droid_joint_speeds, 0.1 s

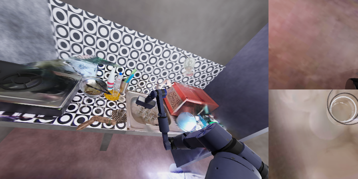R joints -59 61 117 -119 17 111 32, 540 -621 88, 28 -30 -91, -75 -66 0, 72. L joints 74 89 -78 -82 10 46 -18, 390 426 -243, 42 1 -91, 1 -100 0, 82. Base. Head -41 43. Camera 243 -38 686, 51 -64 -57, -58 -75 32

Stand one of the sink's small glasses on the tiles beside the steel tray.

[-0.22, 0.04, 0.15, 0.38, -0.13, -0.50, 0.10, 0.14, 0.00, 0.00, 0.00, 0.00, 0.00, 0.00, 0.00, 0.00, 0.000, 0.000, 0.00, 0.00, 0.00]
